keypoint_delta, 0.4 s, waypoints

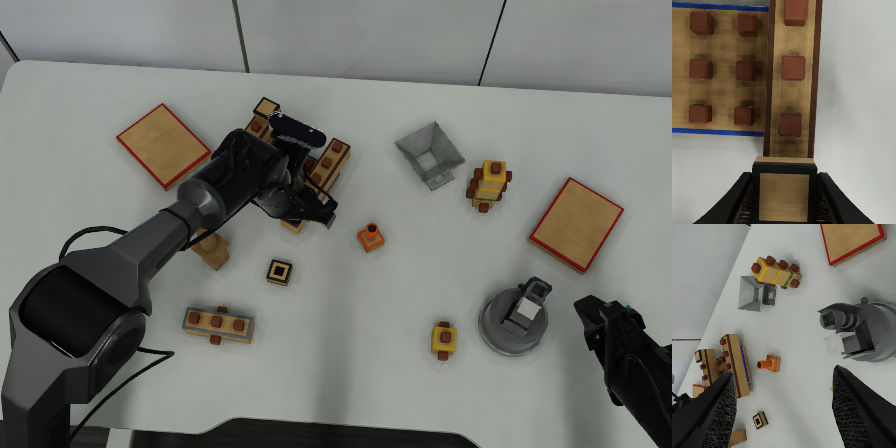R 270 669 179, -14 66 74, 46 70 -54, 50. L -66 861 408, 13 97 23, 87 0 -49, 31. Camera 943, 0 92 40, 100 0 0

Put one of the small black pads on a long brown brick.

R500500500497497502501504497 L501502499475500514529501484
